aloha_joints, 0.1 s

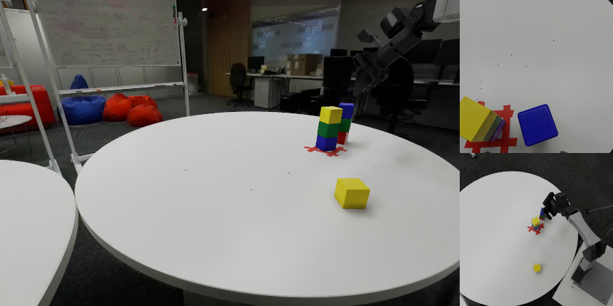R joints -29 108 103 -45 -21 -23, 438 -189 199, 70 2 -71, 3 -100 0, 74. Camera 151 660 303, 69 -61 -39, -66 -75 -1
[-0.501, 1.886, 1.803, -0.780, -0.361, -0.395, 1.00]

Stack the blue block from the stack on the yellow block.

[-0.549, 1.943, 1.873, -0.907, -0.504, -0.595, 0.99]
